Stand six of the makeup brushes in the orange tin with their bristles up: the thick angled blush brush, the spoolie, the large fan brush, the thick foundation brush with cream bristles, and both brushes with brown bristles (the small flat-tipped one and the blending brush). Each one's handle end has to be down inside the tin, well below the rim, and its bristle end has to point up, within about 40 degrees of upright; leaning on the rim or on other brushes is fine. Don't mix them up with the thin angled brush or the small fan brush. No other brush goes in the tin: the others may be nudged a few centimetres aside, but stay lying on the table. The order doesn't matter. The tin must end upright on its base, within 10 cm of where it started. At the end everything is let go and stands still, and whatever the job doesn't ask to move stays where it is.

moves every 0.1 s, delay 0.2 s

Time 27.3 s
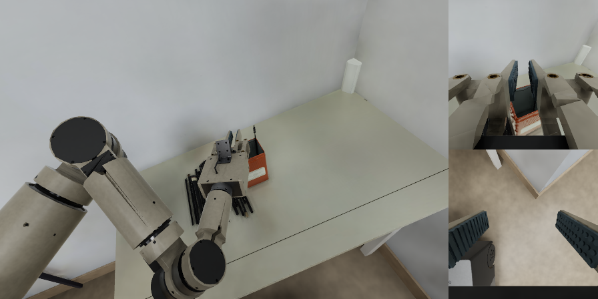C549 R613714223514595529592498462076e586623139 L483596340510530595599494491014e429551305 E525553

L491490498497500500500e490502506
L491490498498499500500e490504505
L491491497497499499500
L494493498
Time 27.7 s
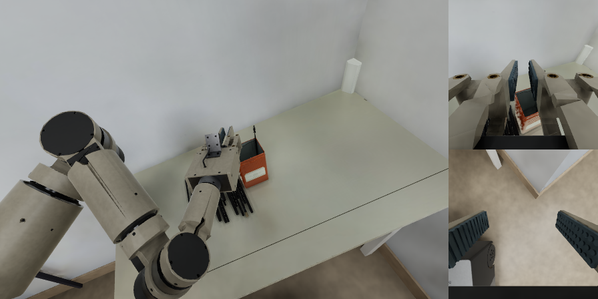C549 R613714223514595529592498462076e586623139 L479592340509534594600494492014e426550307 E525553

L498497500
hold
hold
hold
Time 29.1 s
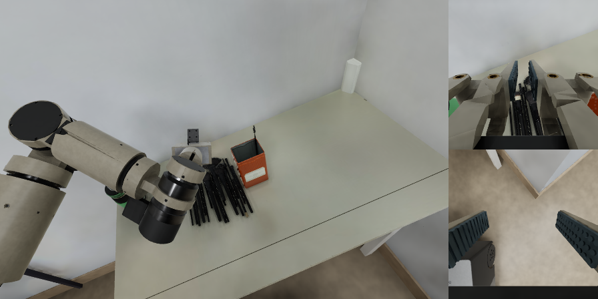C549 R613714223514595529592498462076e586623139 L447617352473568568595529509014e409546314 E525553

L466535492473488493500e466495505
L478528491476489488500e467495503
L489520494480489484500e468496502
L497513499484490483500e471497500
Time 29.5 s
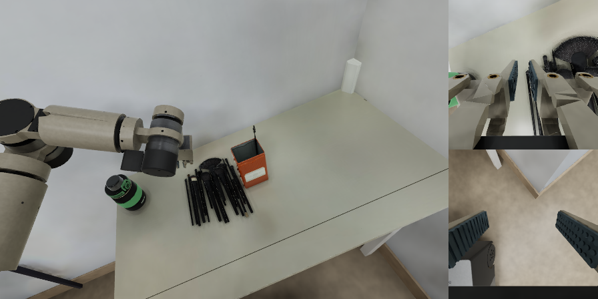C549 R613714223514595529592498462076e586623139 L431634350469591528595528512014e395544316 E525553

L502507503489491483500e476498499
L504503506493493485500e479498499
L504500507495495489500e485499499
L502499505498497493500e492500499
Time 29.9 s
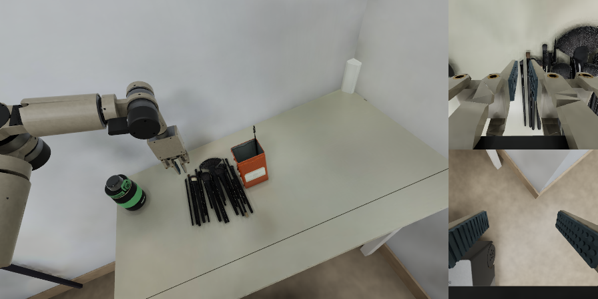C549 R613714223514595529592498462076e586623139 L430639349492600503597507521014e384543317 E525553

L500500502e496500500
hold
hold
hold
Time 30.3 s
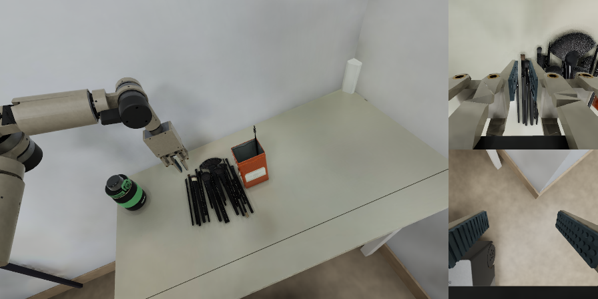C549 R613714223514595529592498462076e586623139 L431639351500600500597500525014e380542316 E525553

hold
L500506502
L499511503
L499513503
L499514503
L499514503
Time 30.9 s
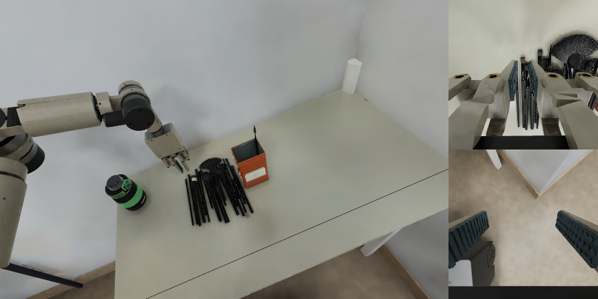C549 R613714223514595529592498462076e586623139 L431642352500600500597500525014e381544317 E525553

L499513503
L499509502
L499505501
L500504500
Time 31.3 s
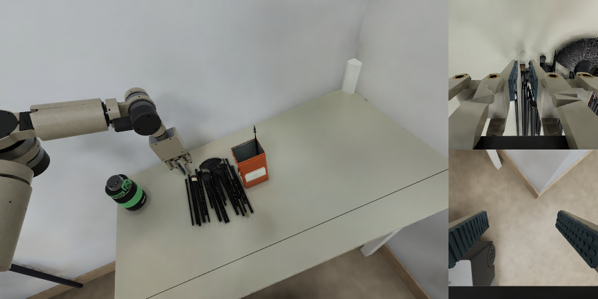C549 R613714223514595529592498462076e586623139 L430648353500600500597500525014e382547317 E525553

L500505500
L500505500
L500504500
L500504500
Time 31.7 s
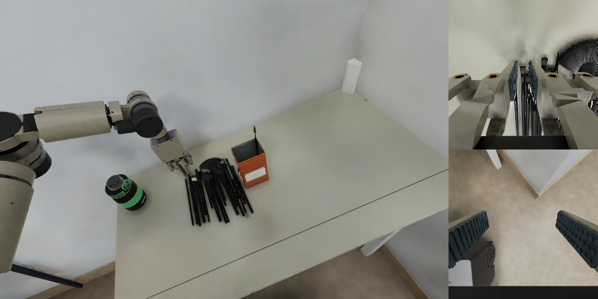C549 R613714223514595529592498462076e586623139 L430650353500600500597500525014e382548317 E525553

L500504500
L500502500499499501485
L500501500500499501485
L500500500500500500493
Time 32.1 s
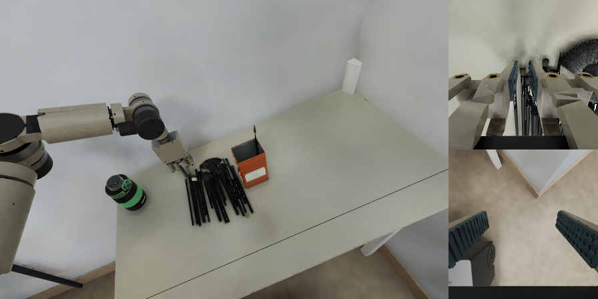C549 R613714223514595529592498462076e586623139 L430651353500600500597500525010e383549317 E525553

hold
hold
hold
L500494500
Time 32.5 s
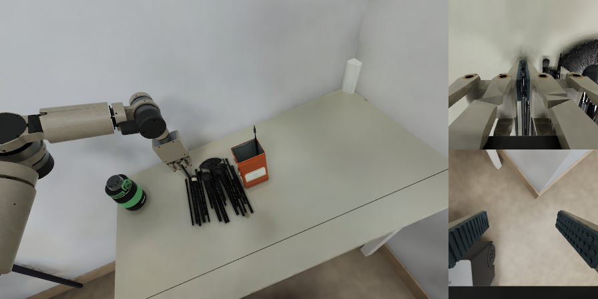C549 R613714223514595529592498462076e586623139 L430651353500600500597501525003e383549317 E525553

L500488500
L500486501
L500486501
L500486500
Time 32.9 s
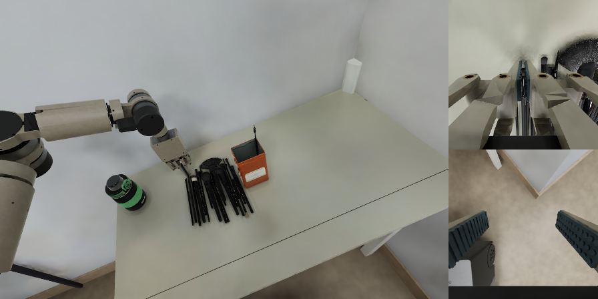C549 R613714223514595529592498462076e586623139 L430648353499600500597501525003e383548317 E525553

L500486500
L500486501
L501489501
L501495500
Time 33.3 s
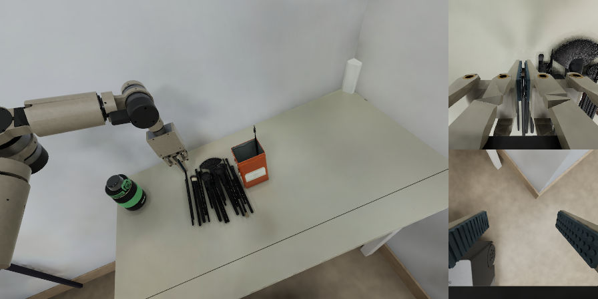C549 R613714223514595529592498462076e586623139 L430642353499600500597501525003e382545317 E525553

hold
hold
hold
L500498500501501501497e501499500
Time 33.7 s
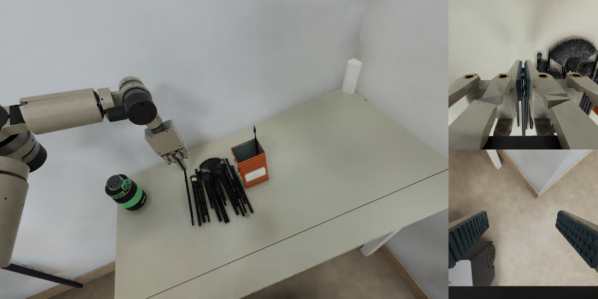C549 R613714223514595529592498462076e586623139 L430640353499600500597501525003e382543317 E525553

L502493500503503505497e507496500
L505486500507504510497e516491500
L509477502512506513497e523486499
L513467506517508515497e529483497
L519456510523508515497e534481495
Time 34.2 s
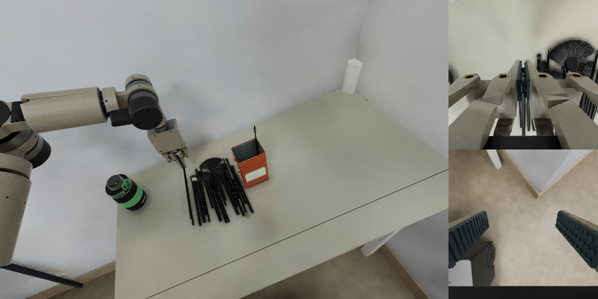C549 R613714223514595529592498462076e586623139 L432636354489599508597509521003e388541316 E525553

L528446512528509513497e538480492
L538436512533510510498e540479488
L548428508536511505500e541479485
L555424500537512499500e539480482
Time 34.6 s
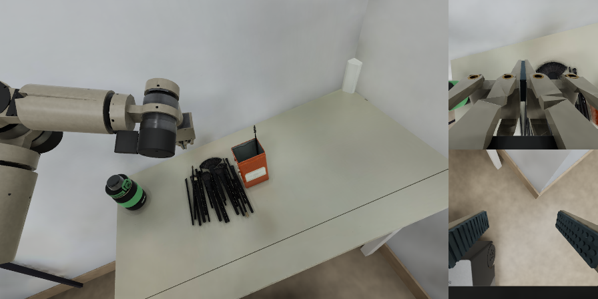C549 R613714223514595529592498462076e586623139 L441615358472584547596523517000e401533314 E525553

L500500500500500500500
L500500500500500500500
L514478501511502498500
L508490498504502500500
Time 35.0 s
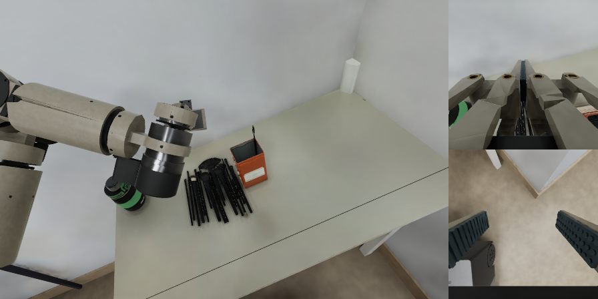C549 R613714223514595529592498462076e586623139 L452598360476567571597520515000e410528310 E525553

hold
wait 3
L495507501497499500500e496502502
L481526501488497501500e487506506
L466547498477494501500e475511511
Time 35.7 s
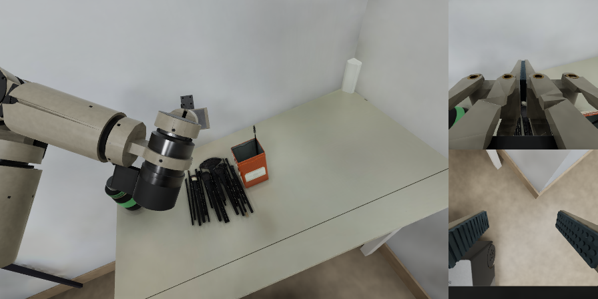C549 R613714223514595529592498462076e586623139 L455595359477563575597518514000e411527309 E525553

L459560492469492498500e466517513
L460565486466492493500e459520513
L467562483467492487500e456522510
L476553484471491483500e457522507
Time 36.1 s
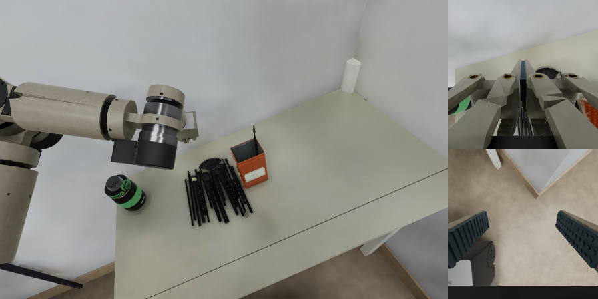C549 R613714223514595529592498461076e586623139 L441616357474586544596522514000e401532314 E525553

L484540488477492482500e461520503
L490527494485493485500e469516501
L494515498492495491500e481509500
L497505499497498496500e492503500
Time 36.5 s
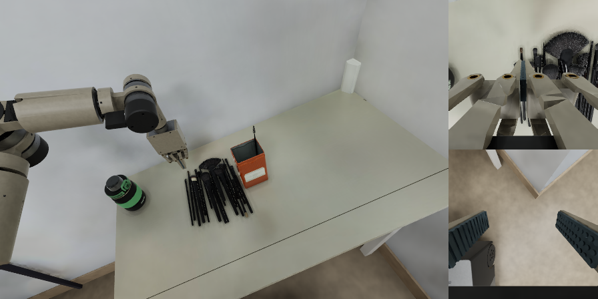C549 R613714223514595529592498462076e586623139 L432637351494600504598505519000e384541316 E525553

hold
hold
hold
hold
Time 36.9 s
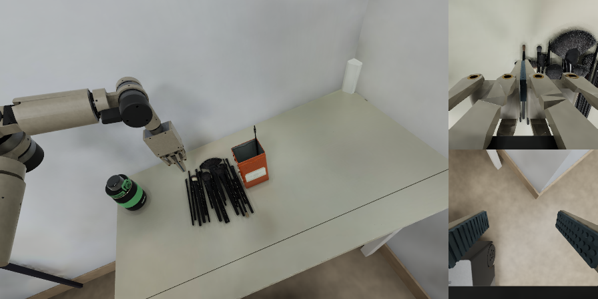C549 R613714223514595529592498461076e586623139 L431639351500600500597500522000e380543317 E525553

L500506502500501500515
L500512504500501500515
L499514504500500500513
L499514503
L500514503
L500513504
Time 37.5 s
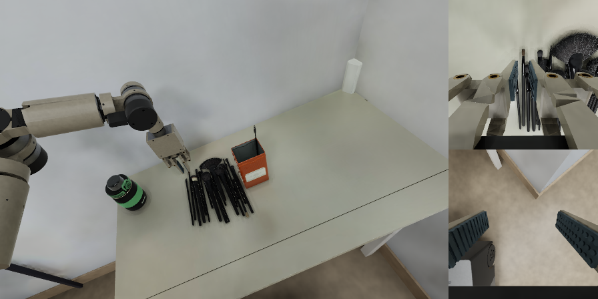C549 R613714223514595529592498461076e586623139 L431644352500600500598500522014e381545317 E525553

L500509502
L500506500
L499505500
L499505501
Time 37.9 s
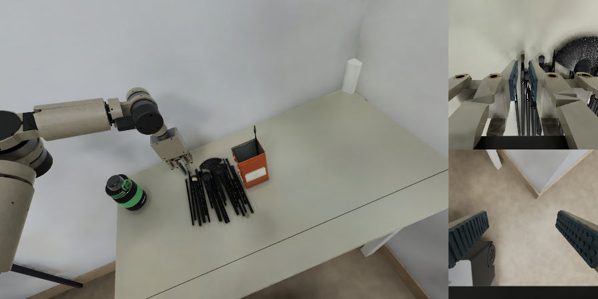C549 R613714223514595529592498461076e586623139 L431648353500600500598500522014e383548317 E525553

L500505501
L500505500
L500504499
L500504499
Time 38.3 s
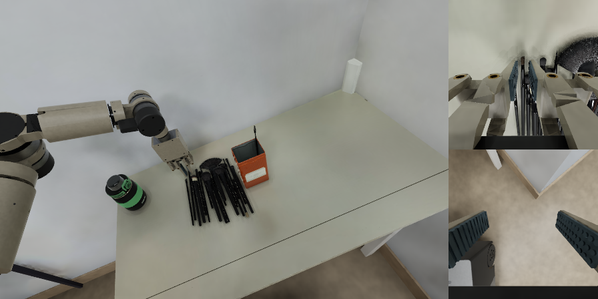C549 R613714223514595529592498461076e586623139 L431650354500600500598500522014e383549317 E525553

L500503500500501500486
L500501500500501501486
L500500500500500500493
hold
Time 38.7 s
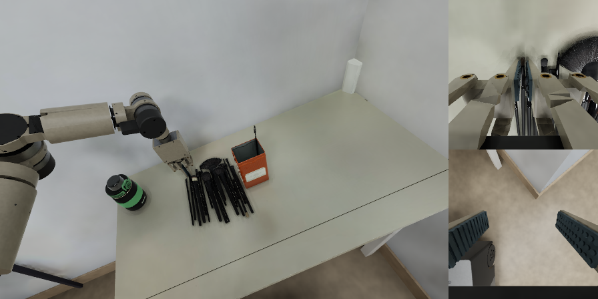C549 R613714223514595529592498461076e586623139 L431651354500600500598500521005e383550317 E525553

hold
hold
L500494500
L500488500
L500486500
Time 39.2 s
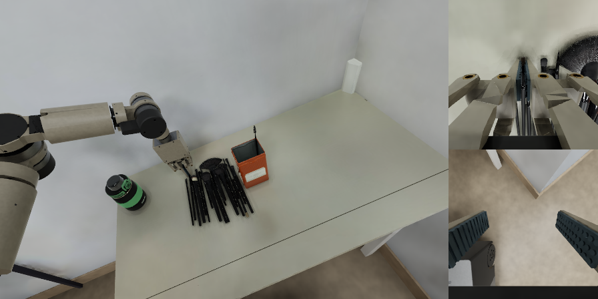C549 R613714223514595529592498461076e586623139 L431651354500600500598500521004e383549317 E525553

L500486500
L500486501
L500486501
L500486500
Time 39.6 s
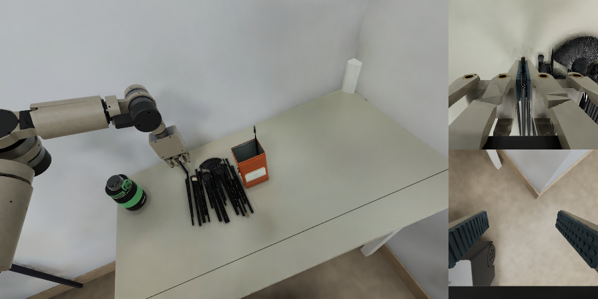C549 R613714223514595529592498461076e586623139 L431645353500600500598500521004e382546317 E525553

L501490500
L501496500
hold
hold
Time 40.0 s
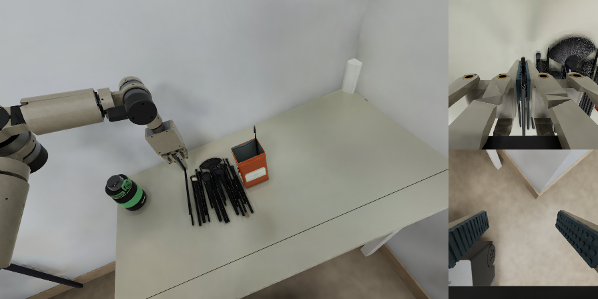C549 R613714223514595529592498461076e586623139 L431640353500600500598500521004e382544317 E525553

hold
L500499500501500501496e502499500
L501495499503502505497e507496500
L503490499505503509496e515494500
L506484500509504511496e520490500
L508477502513506513496e525487498
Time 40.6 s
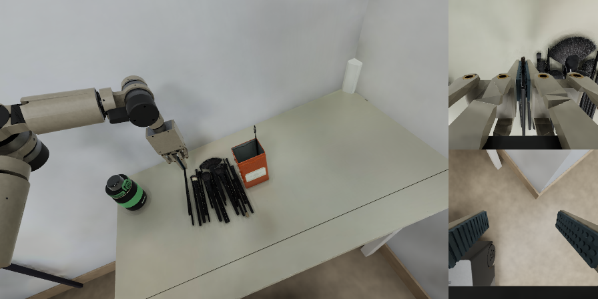C549 R613714223514595529592498461076e586623139 L431639353495600503598505520004e385542317 E525553

L512469506517507515496e530486497
L518460510523507514496e535485495
L526452511527507512496e536483492
L534444510530508508496e538482489
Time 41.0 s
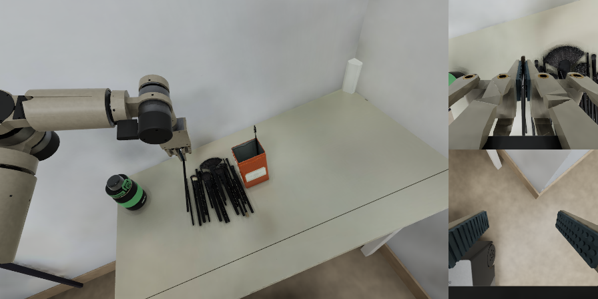C549 R613714223514595529592498461076e586623139 L435627355476593526597521515004e396537315 E525553

L543438507533509504496e537482486
L550435501534510500496e537484484
L554435492532512495496e534485483
L555437484530513491496e529486482
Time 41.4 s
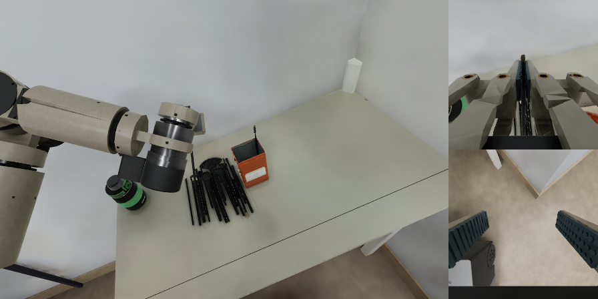C549 R613714223514595529592498461076e586623139 L450602359473568568596523515004e411530310 E525553

L552442477527513489496e527489482
L546451473522513489496e523491483
L538461473516512490496e518493486
L528472477511509492496e513495489
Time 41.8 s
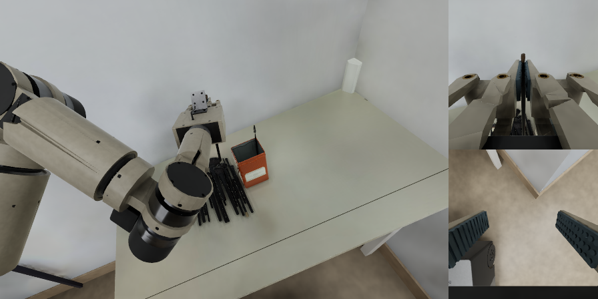C549 R613714223514595529592498462076e586623139 L473576351495534594600505504004e423525303 E525553

L516485486507506495496e509497493
L506495494503503498496e503499497
L502498498
hold
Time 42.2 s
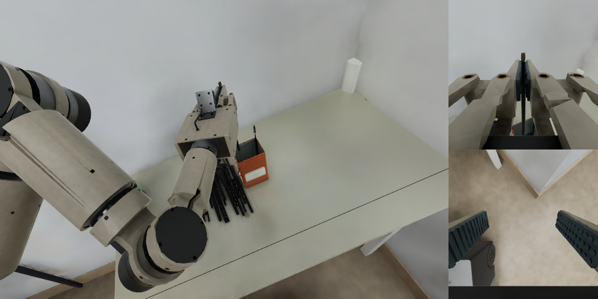C549 R613714223514595529592498462076e586623139 L482566344509520598600495492004e428523299 E525553

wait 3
L504503503
L508507507
L508508508
L508507508
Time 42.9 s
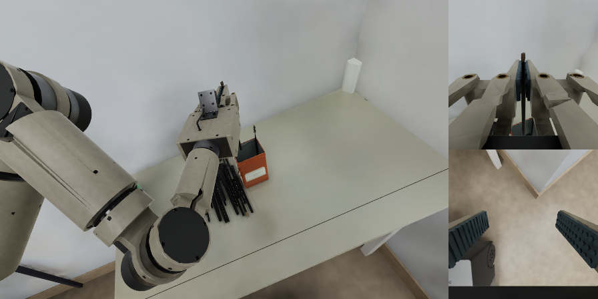C549 R613714223514595529592498462076e586623139 L484567344509520598600495492004e429523299 E525553

L509507508
L507506506
L505508504
L504511503e504513503
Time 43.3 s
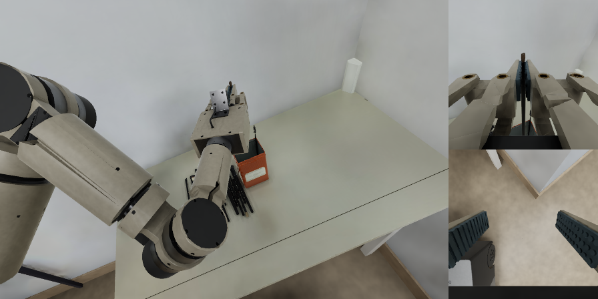C549 R613714223514595529592498462076e586623139 L487570348509520598600495492004e431526299 E525553

L502513501e503515503
L501515500
L501514500
L500514499
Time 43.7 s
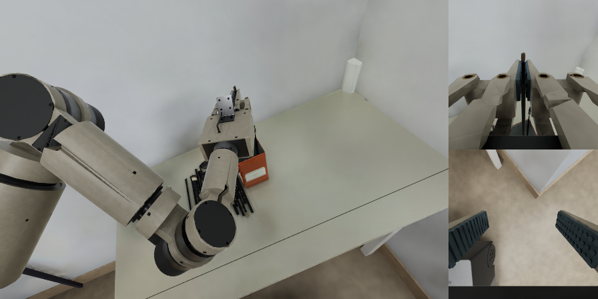C549 R613714223514595529592498461076e586623139 L489575349509520598600495492004e432530300 E525553

L500514499
L501514499
L501514499
L500513499
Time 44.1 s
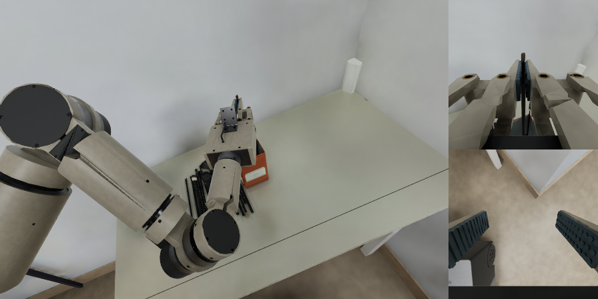C549 R613714223514595529592498461076e586623139 L489581349509520598600495492004e434534300 E525553

L500513499
L501514499
L501514499e502516502
L500514499e501517502
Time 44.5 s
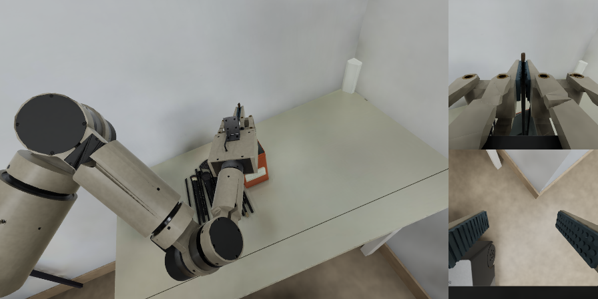C549 R613714223514595529592498461076e586623139 L489586348509520598600495492004e435538300 E525553

L500515499
L500514499
L500514499
L500514499
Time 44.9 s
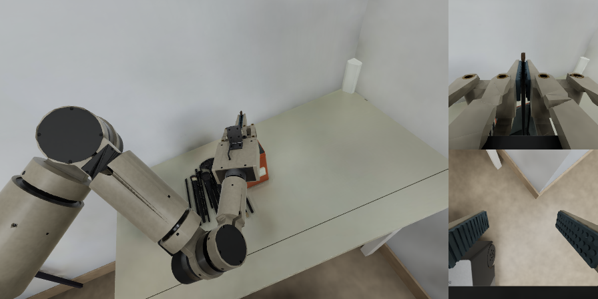C549 R613714223514595529592498461076e586623139 L489592348509520598600495492004e436544300 E525553

L501514499
L501514499e499518501
L500514499e498520502
L499515499
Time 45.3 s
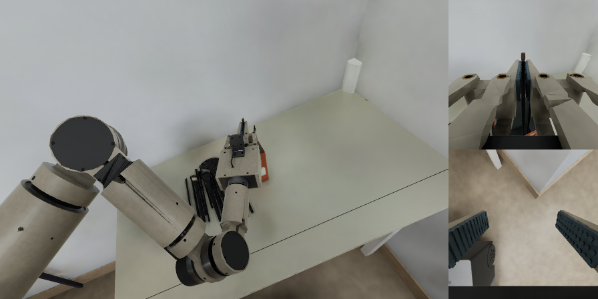C549 R613714223514595529592498461076e586623139 L489598348509519598600495492004e437548299 E525553

L500514500
L501514499
L501514499
L500512499e498516500
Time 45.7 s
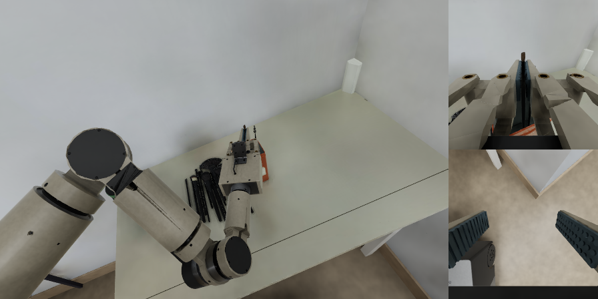C549 R613714223514595529592498461076e586623139 L489604347509520598600495492004e437555300 E525553

L500509499e496516501
L500506500
L500502500
L500501500500500500514
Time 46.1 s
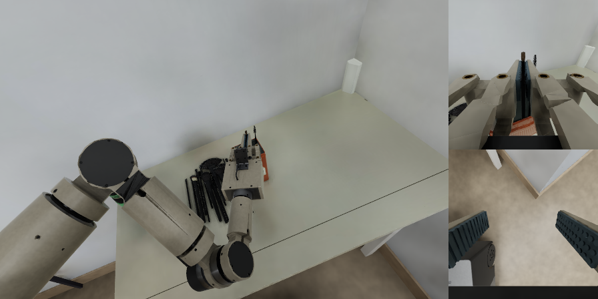C549 R613714223514595529592498461076e586623139 L489609347509520598600495492004e437560299 E525553

L500500500500500500511
L500500500500500500508
hold
hold
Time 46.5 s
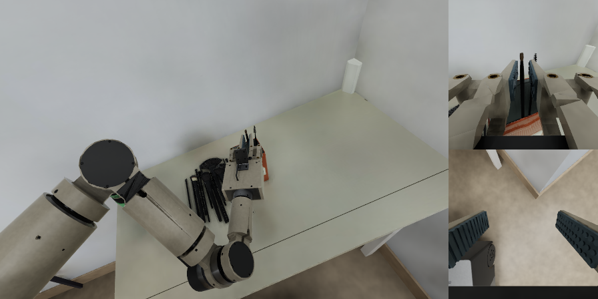C549 R613714223514595529592498461076e586623139 L489609347509520598600495492014e437560299 E525553

hold
L499498494
L498495489
L499495488
